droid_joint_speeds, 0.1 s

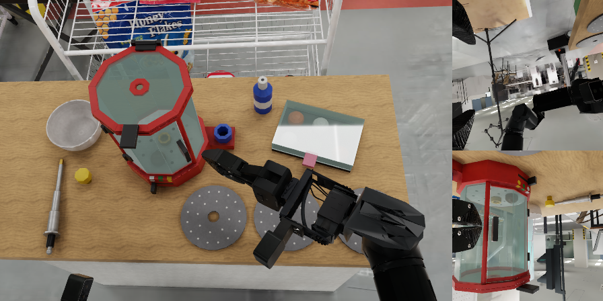R joints -9 -37 10 -87 59 -51 3, 477 -107 144, 51 85 -14, 7 12 99, 0. L joints 26 9 -6 -131 23 88 -67, 111 -57 108, -16 -98 -9, -20 -5 98, 90. Camera 151 -204 851, 43 8 -90, 1 -100 -9

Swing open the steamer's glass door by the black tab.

[0.34, 0.03, -0.07, -0.47, -0.01, 0.24, 0.12, 0.99, 0.00, 0.00, 0.00, 0.00, 0.00, 0.00, 0.00, 0.00]
